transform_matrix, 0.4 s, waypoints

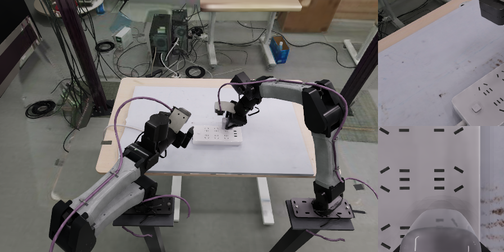R 339 -4 94, 1 42 -91, 100 -2 0, 29. L 230 185 226, 85 -42 -32, -50 -83 -25, 85. Camera -373 148 914, 65 1 -76, 2 -100 0
right matrix: 0.016 1.000 0.013 0.339 0.908 -0.020 0.419 -0.004 0.419 0.005 -0.908 0.094; gripper: 0.029
left matrix: 0.160 -0.498 0.852 0.230 -0.367 -0.831 -0.417 0.185 0.916 -0.247 -0.316 0.226; gripper: 0.085

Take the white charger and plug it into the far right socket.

right matrix: 0.016 1.000 0.010 0.339 0.904 -0.019 0.427 -0.004 0.427 0.003 -0.904 0.092; gripper: 0.000
left matrix: 0.158 -0.498 0.853 0.230 -0.368 -0.831 -0.417 0.185 0.916 -0.247 -0.315 0.226
